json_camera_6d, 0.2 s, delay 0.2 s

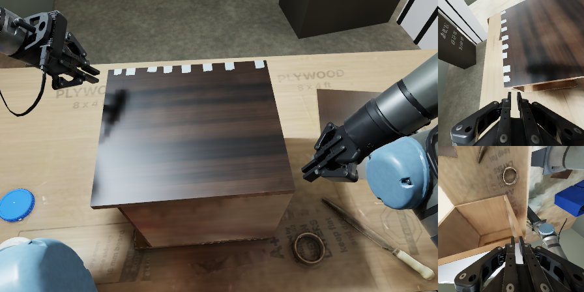R 177 51 593, -54 57 62, -3 72 -69, 13. L -298 -166 723, 48 22 85, -3 97 -24, 16. Camera 902, 0 -51 -86
{"right": {"position": [0.177, 0.051, 0.593], "rotation": [0.844, 0.386, 0.371, -0.028, 0.724, -0.689], "gripper": 0.013}, "left": {"position": [-0.298, -0.166, 0.723], "rotation": [0.876, -0.092, -0.473, -0.027, 0.971, -0.239], "gripper": 0.016}}

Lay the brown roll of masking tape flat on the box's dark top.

{"right": {"position": [0.179, 0.037, 0.570], "rotation": [0.844, 0.385, 0.372, -0.027, 0.725, -0.688], "gripper": 0.040}, "left": {"position": [-0.300, -0.181, 0.698], "rotation": [0.877, -0.092, -0.471, -0.027, 0.970, -0.240], "gripper": 0.083}}
